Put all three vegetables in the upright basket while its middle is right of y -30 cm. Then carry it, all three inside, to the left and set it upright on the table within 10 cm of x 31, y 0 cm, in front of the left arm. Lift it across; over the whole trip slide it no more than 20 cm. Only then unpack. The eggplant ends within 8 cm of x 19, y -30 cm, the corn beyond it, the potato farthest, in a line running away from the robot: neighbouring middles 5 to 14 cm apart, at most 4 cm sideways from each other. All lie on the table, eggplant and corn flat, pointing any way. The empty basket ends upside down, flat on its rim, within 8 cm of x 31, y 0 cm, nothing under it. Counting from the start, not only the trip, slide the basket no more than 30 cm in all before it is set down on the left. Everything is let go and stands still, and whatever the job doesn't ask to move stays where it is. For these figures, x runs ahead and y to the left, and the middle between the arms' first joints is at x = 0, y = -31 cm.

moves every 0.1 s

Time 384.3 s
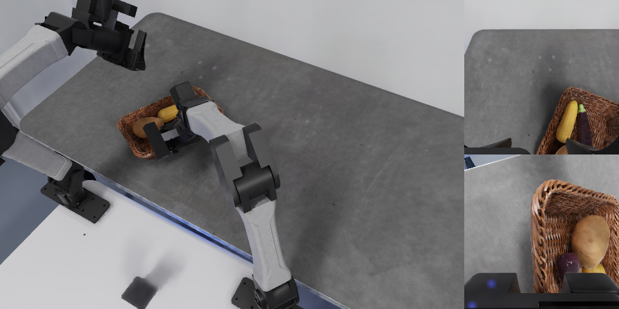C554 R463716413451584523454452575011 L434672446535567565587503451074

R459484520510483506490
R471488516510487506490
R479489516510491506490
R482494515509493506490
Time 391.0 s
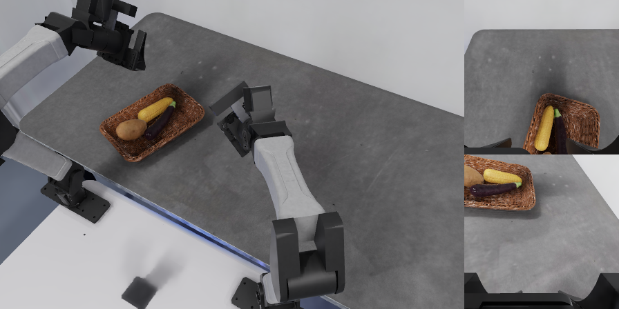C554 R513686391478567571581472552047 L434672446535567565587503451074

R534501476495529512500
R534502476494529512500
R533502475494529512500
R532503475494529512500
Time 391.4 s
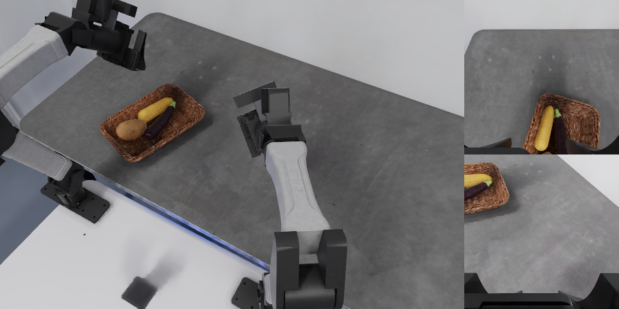C554 R522685387489568573593481532047 L434672446535567565587503451074

R532502474494529511500 L497506496498504502500
R531500475494529511500 L494512491497507504500
R531499475495529511500 L488522484494513507500
R531496476496528511500 L483531477491518509500
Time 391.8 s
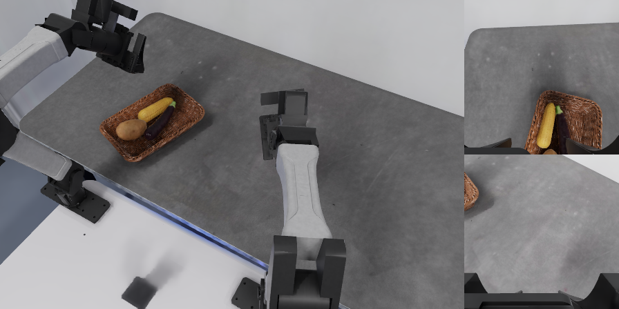C554 R533687380502574568600493504047 L432675445536570562584505446074

R531491478498528511500 L481536471489522510500
R530487480499528511500 L481536468489525511500
R529486481499528511500 L483535466489526511500
R528487481499528511500 L483535465489527510500
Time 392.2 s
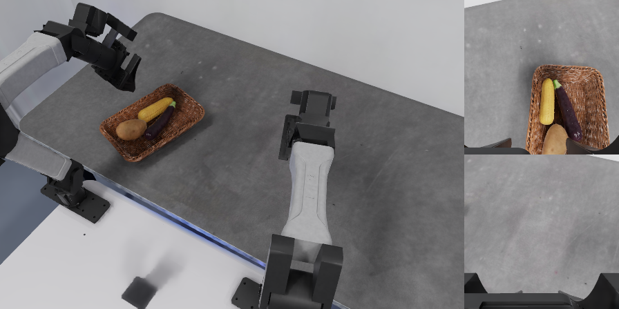C554 R542686375512577562597503477047 L425686438538580547571507430074

R518490485500521508500 L488524473492520507500
R516493486499519507500 L489522474492519506500
R515495486498518507500 L490519477493518505500
R517494487499518506500 L489521477493517505500
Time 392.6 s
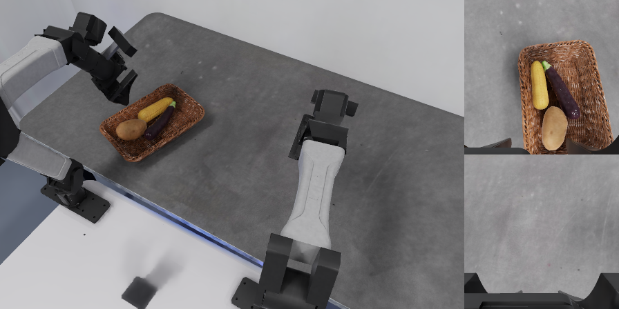C554 R548684371518579558591509460047 L422692433540585535558506419074

R514495491499514505500 L491517481494513504500
R511498492499512504500 L493514482494511504500
R509499493499511504500 L494512484495510503500
R510499493499511504500 L494513485494509503500
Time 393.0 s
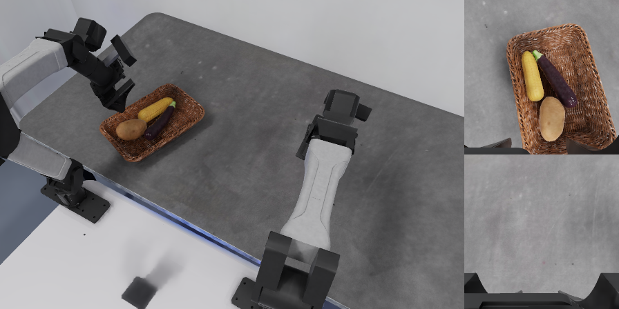C554 R551683369521581555586511451047 L419695430539588528549506413074

R510498495499510504500 L493514485494508503500
R510498496499510503500 L494513486494508502500
R509498496499509503500 L494514486494507502500
R508498495500509503500 L494514486494507502500
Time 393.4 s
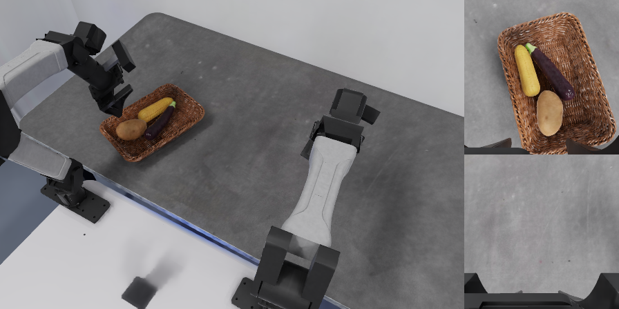C554 R553683368522582553583513445047 L418697428538589524544505410074

R508498495500509503500 L495513487494506502500
R506499496500507502500 L497510489495505501500
R504498498500505501500 L498508490495503500500
R502499499500504501500 L498507491495502500500
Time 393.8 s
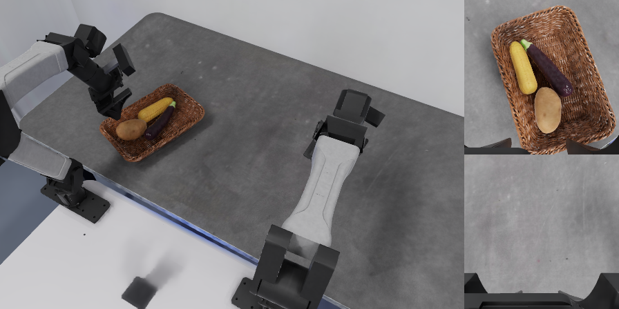C554 R554683367523583551581514442047 L417698427538590522541505409074

R503498499501504501500 L498507492495502500500
R503498500501504500500 L499507492496502500500
R503498500501503500500 L499507492496502500500
R502498500 L499506493496501500500
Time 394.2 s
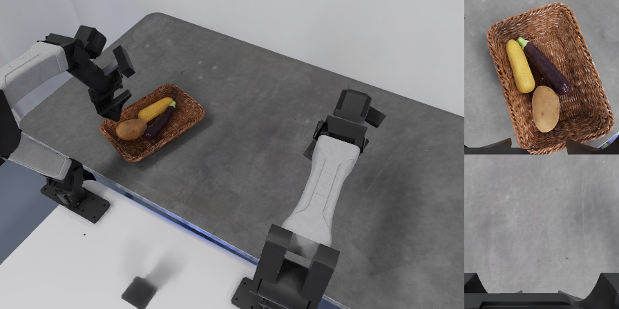C554 R555683366523583551580514441047 L417700426538590520540503408074

R502498500 L499504495497500500500
R502499500 L500502498
hold
hold
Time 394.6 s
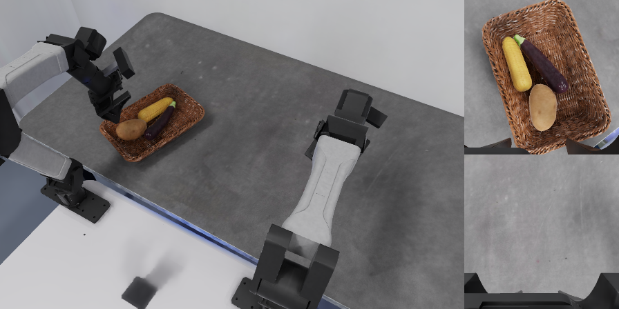C554 R555683366524583551579514440047 L417700425538591518540502408074

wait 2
L504509501500498500500
L509518501500497500500
L514530504501495500500
L519532510503494499500
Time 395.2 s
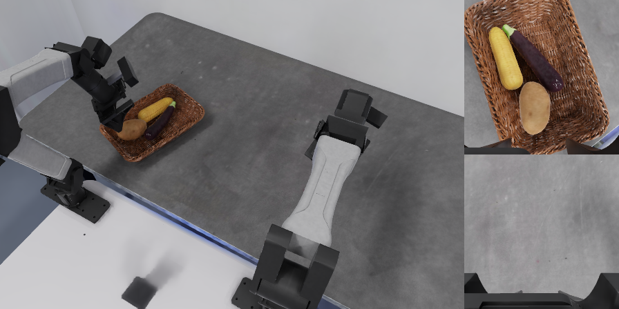C554 R555683366524583551579514440047 L417706421537592513540497409074

L516522516506493499500
L513517521508493499500
L512513524509494499500
L511514522508495499500
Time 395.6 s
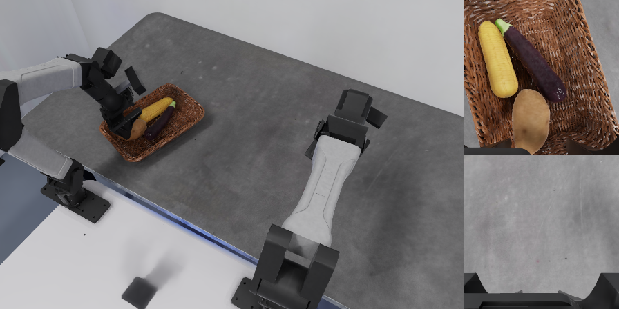C554 R555683366524583551579514440047 L421716422537592513544495410074

L508510518508496500500
L507507517508497500500
L507505517508498500500
L507506517507498500500
